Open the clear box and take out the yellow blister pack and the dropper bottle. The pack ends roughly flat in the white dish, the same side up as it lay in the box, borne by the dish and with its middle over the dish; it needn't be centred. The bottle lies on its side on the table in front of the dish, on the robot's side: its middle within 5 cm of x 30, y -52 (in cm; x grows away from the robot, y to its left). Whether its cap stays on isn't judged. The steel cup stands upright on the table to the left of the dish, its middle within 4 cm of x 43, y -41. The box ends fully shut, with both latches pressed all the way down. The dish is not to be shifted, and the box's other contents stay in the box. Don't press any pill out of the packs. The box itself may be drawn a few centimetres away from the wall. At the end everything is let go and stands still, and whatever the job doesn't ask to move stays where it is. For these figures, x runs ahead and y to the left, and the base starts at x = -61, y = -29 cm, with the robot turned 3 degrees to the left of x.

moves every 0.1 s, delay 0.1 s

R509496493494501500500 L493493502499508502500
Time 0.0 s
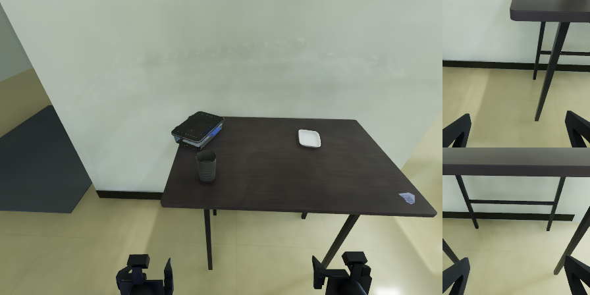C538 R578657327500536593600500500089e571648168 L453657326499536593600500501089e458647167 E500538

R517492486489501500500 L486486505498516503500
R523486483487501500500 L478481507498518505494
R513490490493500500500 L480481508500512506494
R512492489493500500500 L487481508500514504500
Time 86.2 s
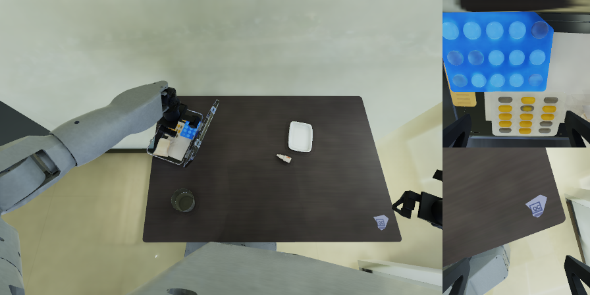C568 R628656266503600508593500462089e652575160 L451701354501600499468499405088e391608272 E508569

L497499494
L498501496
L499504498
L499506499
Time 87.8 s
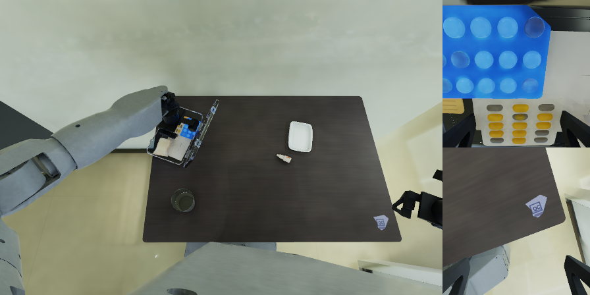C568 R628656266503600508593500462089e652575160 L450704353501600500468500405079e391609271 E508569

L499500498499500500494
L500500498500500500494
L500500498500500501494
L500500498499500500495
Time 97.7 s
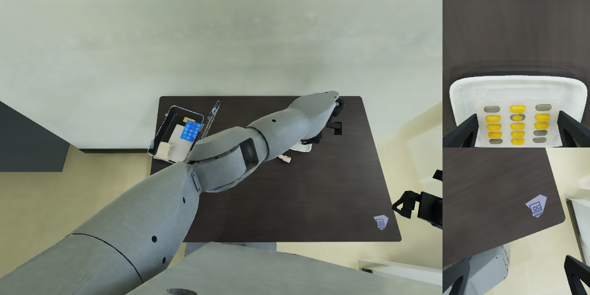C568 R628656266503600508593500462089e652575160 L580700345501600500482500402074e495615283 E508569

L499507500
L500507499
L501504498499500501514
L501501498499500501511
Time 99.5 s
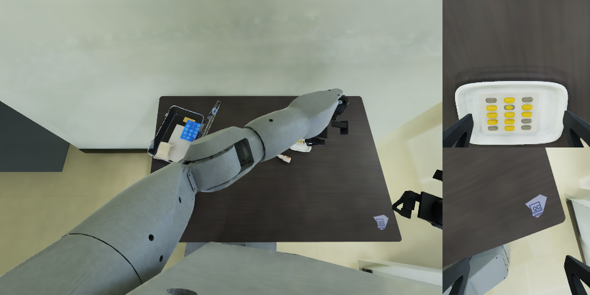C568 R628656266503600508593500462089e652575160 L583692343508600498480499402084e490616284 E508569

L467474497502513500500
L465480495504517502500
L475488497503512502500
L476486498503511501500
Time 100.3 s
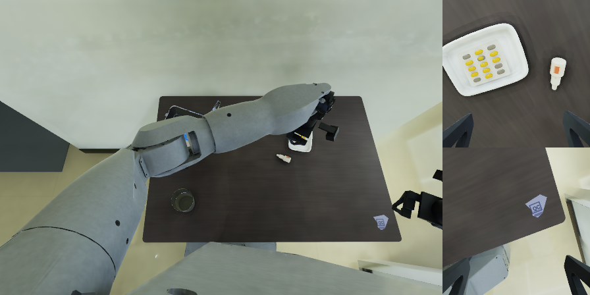C568 R628656266503600508593500462089e652575160 L564678337506600499448503414084e462617293 E508569

L477487494502512502500
L475488496502511502500
L470485494503515502500
L480485493502512501500e473483513
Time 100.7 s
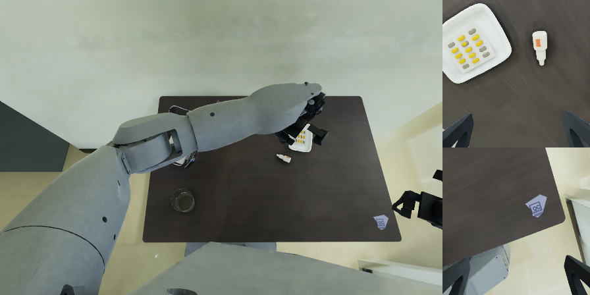C568 R628656266503600508593500462089e652575160 L555674334504600501434504425084e452615295 E508569

L475486497503511502500e471479515
L470482499504515503500
L478483498503512501500
L475486498503511502500
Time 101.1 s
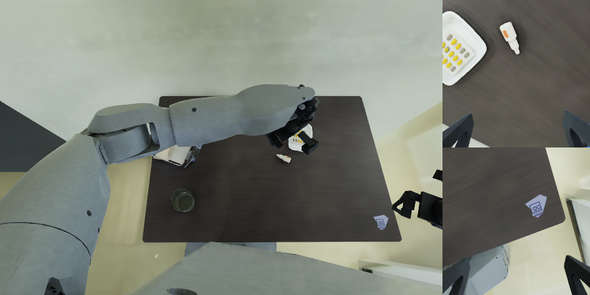C568 R628656266503600508593500462089e652575160 L546668330503600503420504440084e440610299 E508569

L471485493503515502500e469477510
L479487491502512502500e476477511
L475483500503511502500
L472480502504514501500
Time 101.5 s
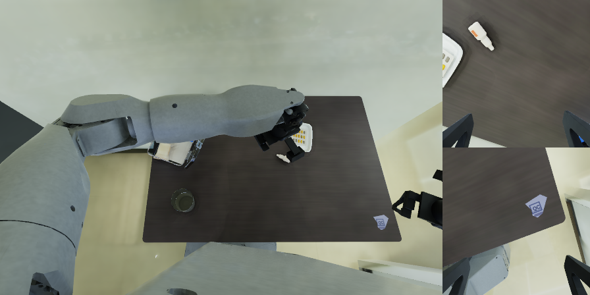C568 R628656266503600508593500462089e652575160 L537665325500600505411503454084e430604301 E508569

L480484495502512501500
L475488495502511502500e476477506
L470486494503515503500e471472506
L480484496503512501500
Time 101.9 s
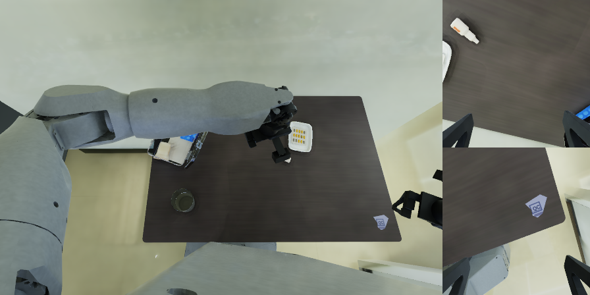C568 R628656266503600508593500462089e652575160 L528661322500600507404502471084e422598303 E508569

L478483505504511501500
L472486501504515503500
L467486496504519503500
L464486502506517504500
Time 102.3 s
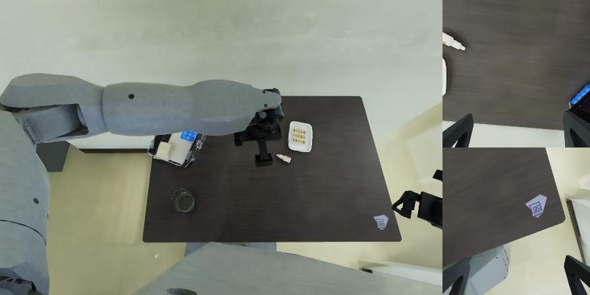C568 R628656266503600508593500462089e652575160 L519655320500599511400501492084e412591303 E508569

L461487510508516506495
L462488512510515507495
L466491514510514506494
L471494514508511505494e476495486
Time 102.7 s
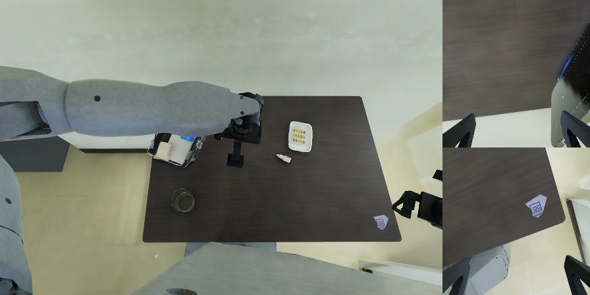C568 R628656266503600508593500462089e652575160 L505652323496597523401493514080e401584300 E508569

L476496513506509504494e481501485
L486499506503505502494
L487503501502504503494
L489500504503505503494
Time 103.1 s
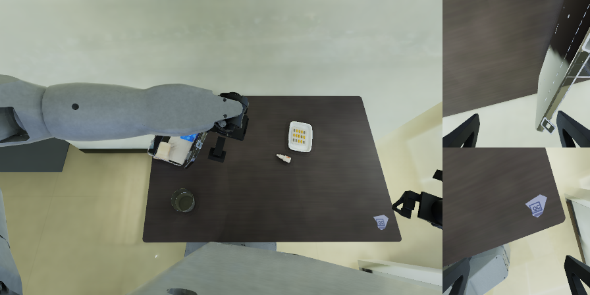C568 R628656266503600508593500462089e652575160 L497650328494595531404487523071e394583296 E508569

L490498505503505502494
L491497505503504502494e492504490
L490497506503503502494e492506489
L491500502502503502494
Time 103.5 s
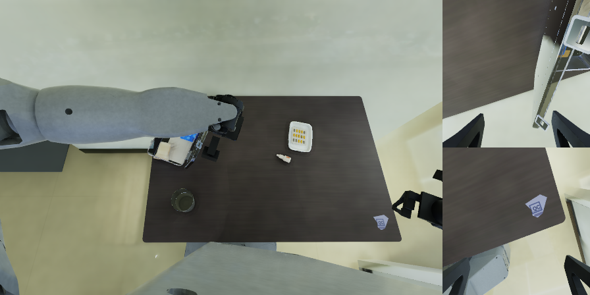C568 R628656266503600508593500462089e652575160 L495649330495593536406484529062e392582294 E508569

L490504498500503502494
L491499503502503502494
L494498504502502501494
L497498502501501501495e498503496
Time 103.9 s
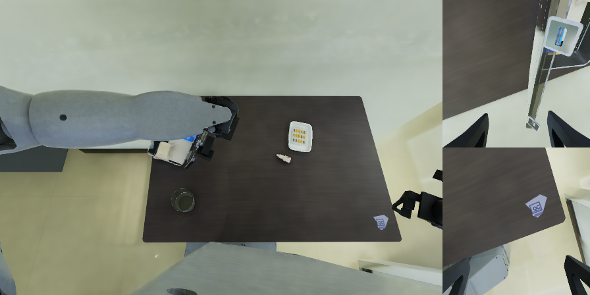C568 R628656266503600508593500462089e652575160 L491650330494593537407481532054e389583292 E508569

Le499504496
hold
hold
hold
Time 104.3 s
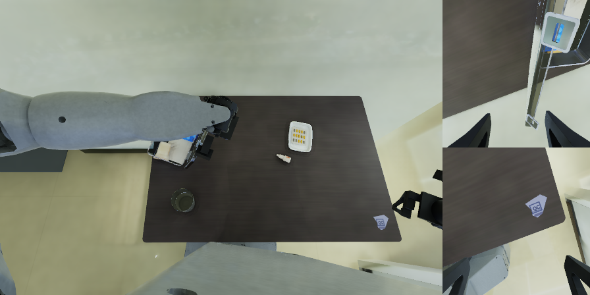C568 R628656266503600508593500462089e652575160 L491650331494593538407481532051e389584291 E508569

hold
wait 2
L495507502501500503500
L491514503502500506500
L493513502501500505500
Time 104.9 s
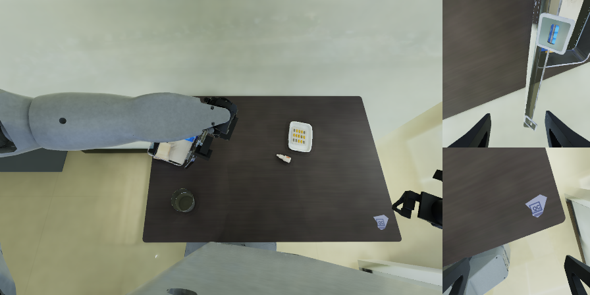C568 R628656266503600508593500462089e652575160 L490651331491592539408478532051e389585291 E508569

L495511501501500504500
L496509503502500504500
L495509503502500504500e503510496
L496509501500500503500e502510495
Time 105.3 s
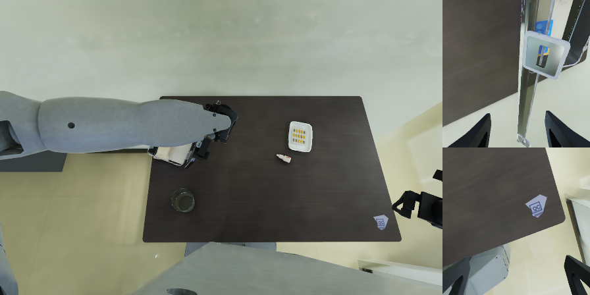C568 R628656266503600508593500462089e652575160 L487656332486590542410471532051e390586291 E508569

L497509498
L497508500
L498506502
L497506502
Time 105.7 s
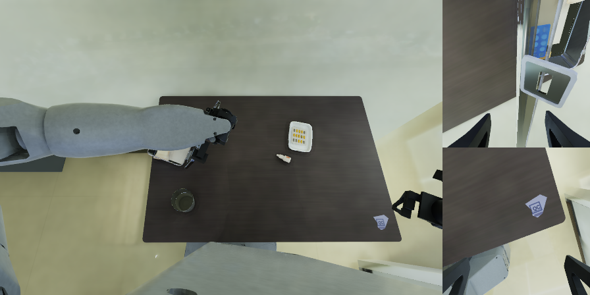C568 R628656266503600508593500462089e652575160 L486659332483589542410469532051e390589289 E508569

L498507500
L498504500500500500495
L499501501500500500495e500504497
L500499500500500500492e500503497
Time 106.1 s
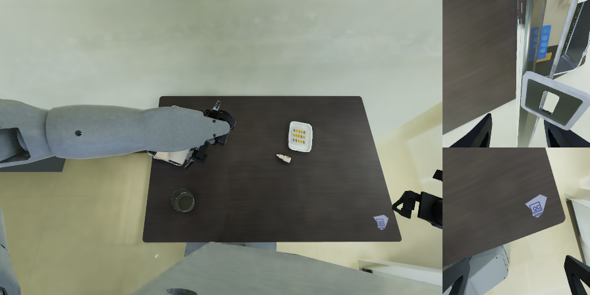C568 R628656266503600508593500462089e652575160 L485661333483589542411468532048e390590289 E508569

L500501499499499500492
L500500500500500500492
L499499501500500500492
L499499500500500500492
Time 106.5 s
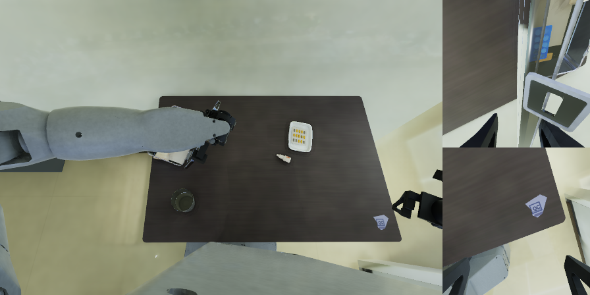C568 R628656266503600508593500462089e652575160 L485661332484590542411469532036e390591288 E508569

L500498500500499500492
L501498500500500500492
L501499500500500500492
L500499500500500500492
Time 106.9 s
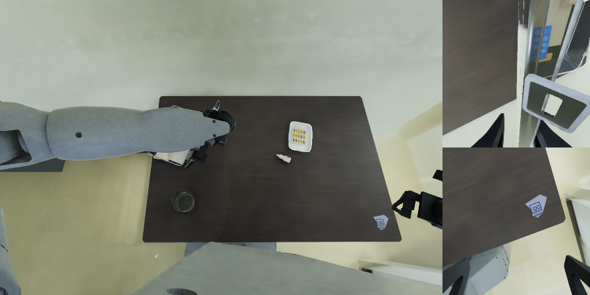C568 R628656266503600508593500462089e652575160 L485661332484589542411469532024e390591288 E508569

L499499501500500500492
L500499500500500500492
L500499500500500500493
L500499500500500500494
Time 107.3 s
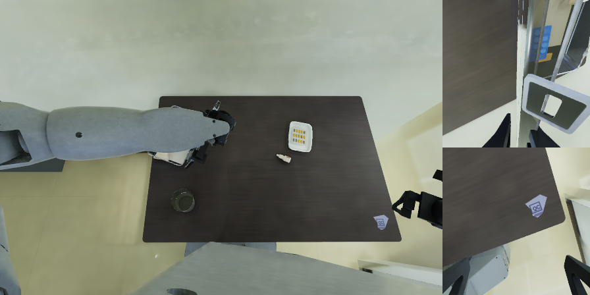C568 R628656266503600508593500462089e652575160 L485661333483589542411469532012e390591288 E508569

L500499500500500500495
L500498500500500500495
L500498500500500500495
hold
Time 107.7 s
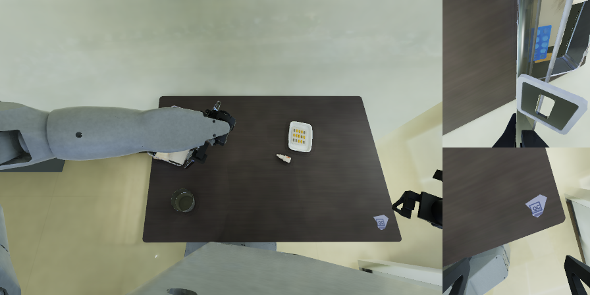C568 R628656266503600508593500462089e652575160 L485661333483589542411468532003e390591288 E508569

hold
hold
L500499500500500500506
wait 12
L490495503497500493500
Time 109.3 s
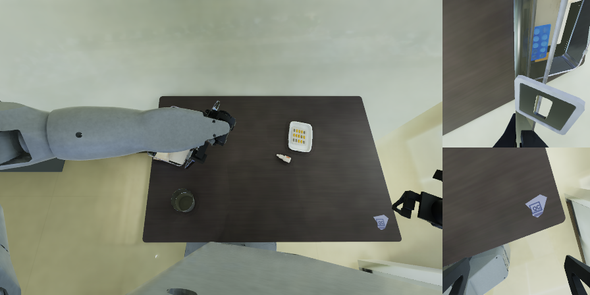C568 R628656266503600508593500462089e652575160 L485661333483589542411468532002e389590287 E508569

L480491507495500486500
L468490510493499482500
L460492512494498485500
L461494512494499486500
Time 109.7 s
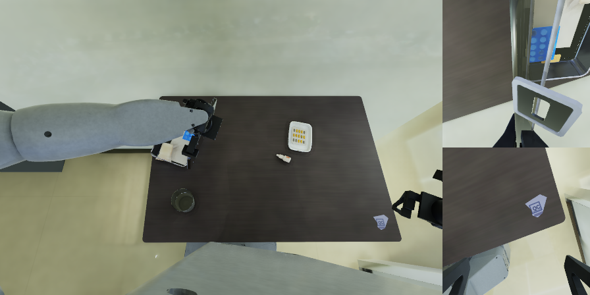C568 R630656265503600508592500462089e654574160 L484658335504594535407491535002e382583281 E508569

L462496511494499486500
L462499512494498486500
L462501512494498486500
L462503512494499486500
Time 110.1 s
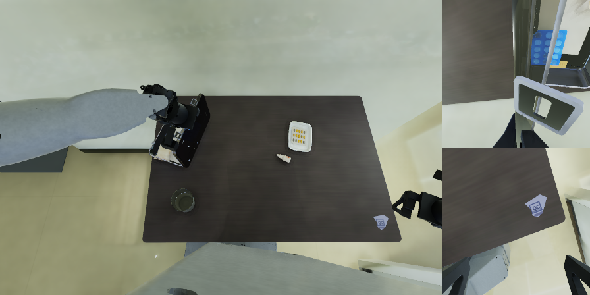C568 R630656265503600508592500462089e654574160 L474657338527593526408517534002e370575271 E508569

L463504511494499486500
L465505511494499486500
L469507510494499486500
L472508509494499485540
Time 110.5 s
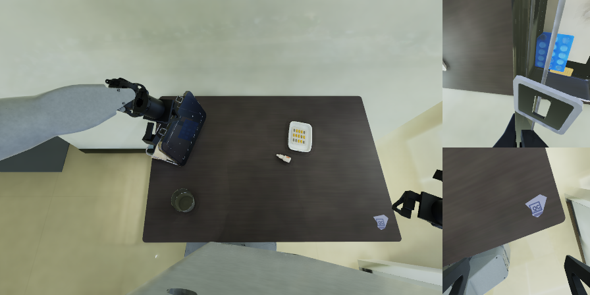C568 R630656265503600508592500462089e654574160 L463659342548586519415541532002e364570263 E508569

L474510509494499485540
L474520508496499491540
L474530507497499497536
L476534506498499501524
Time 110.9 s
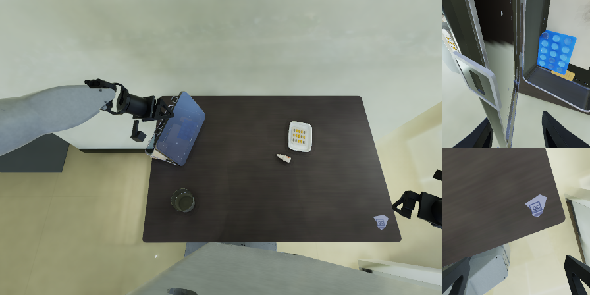C568 R630656265503600508592500462089e654574160 L453663346563576514424558528052e363570260 E508569

L479534505498499501511
L487522504
L485522504497497501500
L482526504495494500500
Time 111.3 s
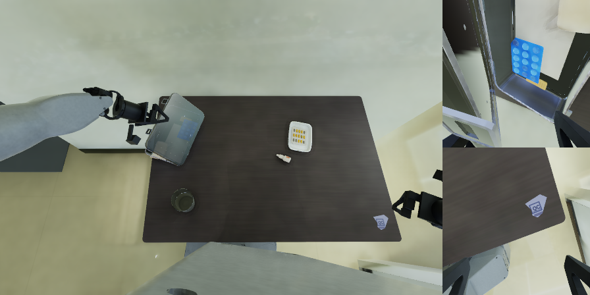C568 R630656265503600508592500462089e654574160 L446674348563577514423559526068e365573262 E508569

L484523503495494501500
L486526499494494501500
L487528500493493500500
L489524500494494501500
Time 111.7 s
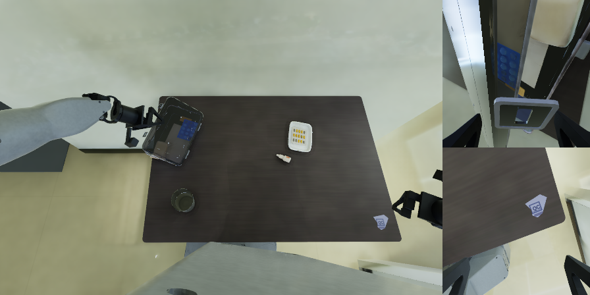C568 R630656265503600508592500462089e654574160 L439683350562577514422560515068e366577263 E508569

L493523497494495501500e506513500
L497522496494494500500
L497520496496495500500
L500514493
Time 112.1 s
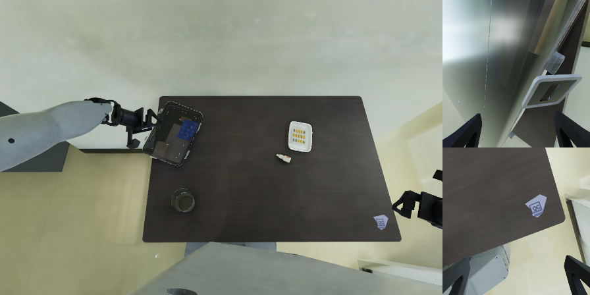C568 R630656265503600508592500462089e654574160 L437691350561578515421561504068e369581263 E508569

L493487500494495500500
L485465505489489500500
L486461509488487500500
L484469513490486500500
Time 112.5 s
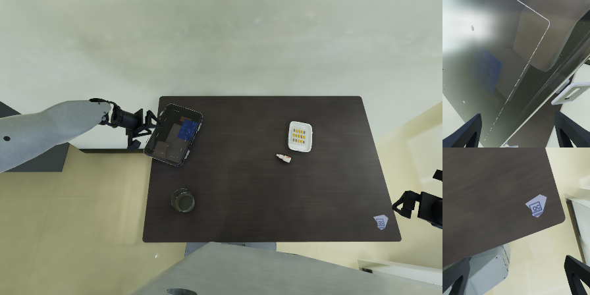C568 R630656265503600508592500462089e654574160 L435688349561579511422562489068e368580263 E508569

L492486507489487500495
L500495500487488499495
L502499499487488499492
L502498502488487499492
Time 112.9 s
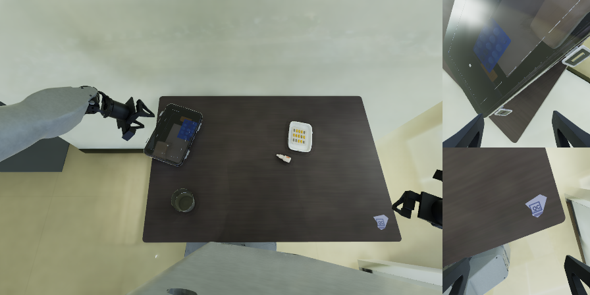C568 R630656265503600508592500462089e654574160 L431682352559580511427558463063e366577262 E508569

L500497504488487499492
L501497505488487499492
L501499505488487499492
L502499504488487499492
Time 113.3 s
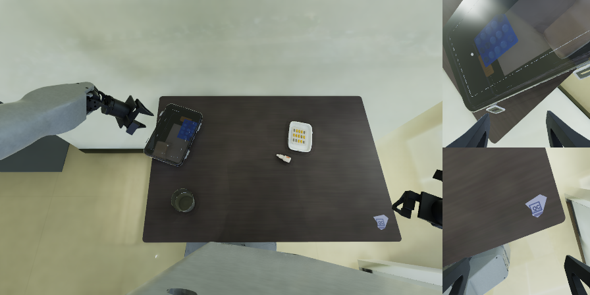C568 R630656265503600508592500462089e654574160 L431682353558581508438550440051e367578264 E508569

L502499504488487499492
L501499504488487500492
L501499505488487500492
L502499505488487499492
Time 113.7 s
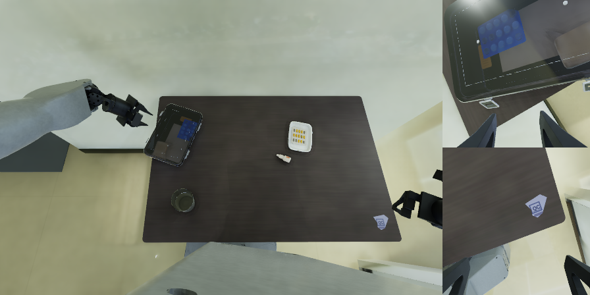C568 R630656265503600508592500462089e654574160 L431683354558582505452539421039e369579265 E508569

L502499505488487499492
L501499505488487499492
L501499505489487499492
L502498506489487499492
